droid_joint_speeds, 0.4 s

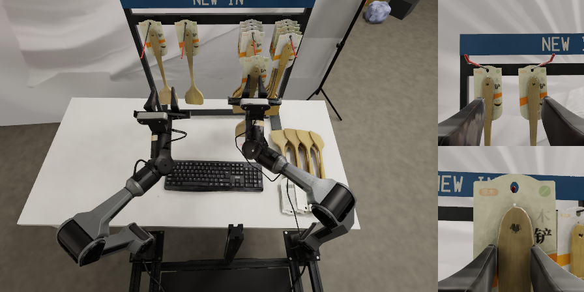R joints 35 94 -74 52 -59 -55, 415 -90 480, 92 -2 39, -3 -100 1, 27. L joints -38 69 -53 -48 -49 52, 358 189 485, 93 0 36, 0 -100 -1, 50. Camera -146 24 1016, 51 0 -86, 0 -100 0

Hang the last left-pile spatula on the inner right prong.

[-0.03, 0.05, -0.05, 0.00, 0.00, 0.00, 1.00, 0.00, 0.00, 0.00, 0.00, 0.00, 0.00, 0.50]
